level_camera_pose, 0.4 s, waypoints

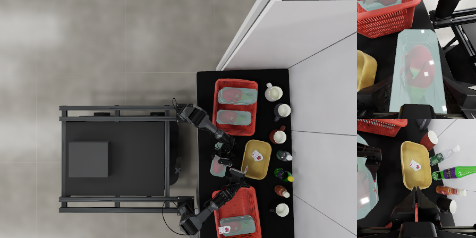R 349 1837 -314, 55 77 33, 83 -48 -28, 0. L 227 1930 -232, -13 82 -55, -98 -1 21, 85. Camera 2011, -2 100 1, 100 2 0
R587959171555577533583452472000 L557983192487582445402499521085

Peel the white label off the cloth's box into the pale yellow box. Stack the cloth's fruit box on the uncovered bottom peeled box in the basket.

R602968178555575537579469447000 L557983192487582445402499521077
